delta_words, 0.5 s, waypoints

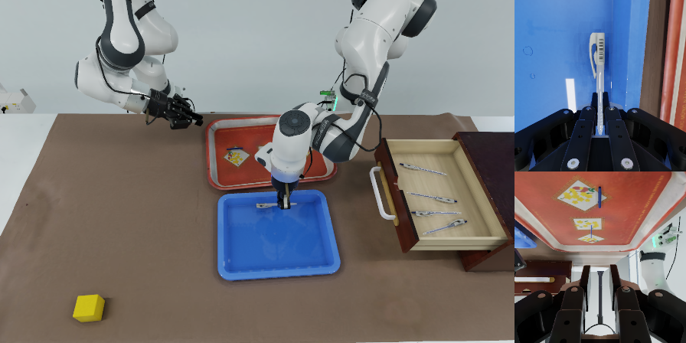R -170 716 718, 82 56 10, -12 0 99, 20. L 89 843 497, 0 100 -1, -6 0 100, 8. Camera 875, 2 81 59, 100 -2 0

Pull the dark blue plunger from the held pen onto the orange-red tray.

R left 1 up 1 tipaway 0 close 1 L left 1 down 14 near 9 ccw 1 tipright 1 close 8
